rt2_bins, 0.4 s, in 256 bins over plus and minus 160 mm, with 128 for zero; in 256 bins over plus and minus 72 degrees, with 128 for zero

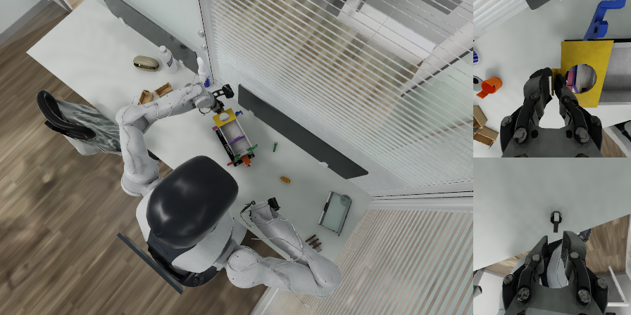R 170 -203 85, -5 3 -100, -49 -87 0, 22. L 497 303 182, 34 -15 -93, -39 -92 1, 4. Camera 139 -96 1312, 17 13 -98, 63 -77 1

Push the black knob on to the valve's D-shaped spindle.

0 128 128 128 128 128 128 209 126 122 128 128 128 128 255
